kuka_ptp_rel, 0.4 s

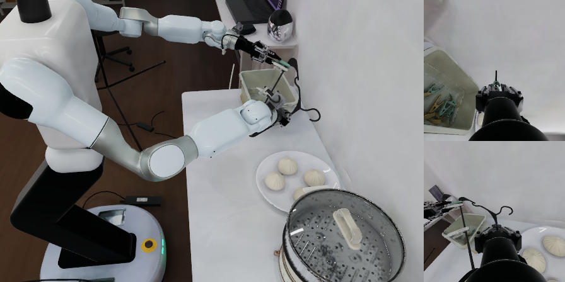R joints -9 80 -22 53 64 -30 1, 760 83 188, 64 59 -49, 47 -81 -35, 6. L joints 18 -40 13 -60 -127 30 7, 758 318 285, 82 -52 -24, 3 -37 93, 32. Camera 357 -862 974, 8 72 -69, 99 -11 0

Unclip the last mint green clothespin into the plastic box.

R: GRIP(0.0)
L: PTP_REL {A1 -0.77, A2 1.18, A3 2.32, A4 -0.48, A5 -1.35, A6 -0.65, A7 0.71}
L: GRIP(0.0)
